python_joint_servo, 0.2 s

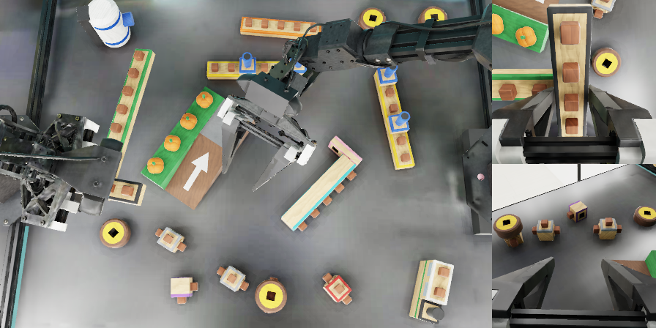R joints -22 26 16 79 69 -127, -16 15 123, -80 47 -37, 51 86 -2, 50. L joints -12 -28 49 0 57 0, -47 236 152, -4 -21 -98, -98 19 0, 31. Camera -167 -22 774, 25 5 -97, 3 -100 -4
right.servo_j([-0.385, 0.460, 0.274, 1.387, 1.212, -2.220])
right.gripper.move(0.050)
left.servo_j([-0.205, -0.486, 0.852, -0.001, 0.992, -0.006])
left.gripper.move(0.031)

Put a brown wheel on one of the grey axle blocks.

right.servo_j([-0.387, 0.447, 0.272, 1.389, 1.215, -2.223])
right.gripper.move(0.051)
left.servo_j([-0.205, -0.484, 0.852, -0.001, 0.991, -0.006])
left.gripper.move(0.000)
